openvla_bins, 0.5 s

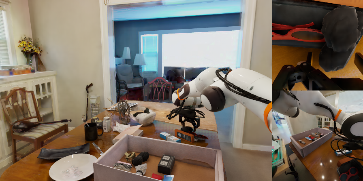R 365 272 1269, 5 96 28, -75 -15 65, 77. Camera 539, -1 -98 -19

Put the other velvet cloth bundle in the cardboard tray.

128 129 128 128 128 128 222
